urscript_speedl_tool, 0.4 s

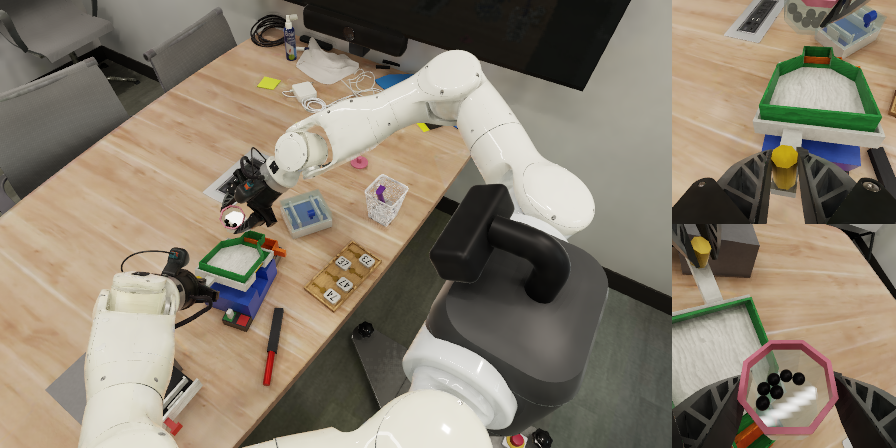R -230 748 614, -68 72 -13, -56 -40 73, 54. L -291 776 460, 7 77 64, 98 6 -18, 18. Camera 956, 1 78 63, 100 -1 0

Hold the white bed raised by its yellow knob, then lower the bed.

speedl(in_tool([0.090, -0.051, 0.045, -0.01, 0.00, -0.01]), a=5) # right
rq_move(218) # right
speedl(in_tool([-0.003, 0.001, 0.000, 0.00, 0.00, 0.00]), a=5) # left
rq_move(255) # left
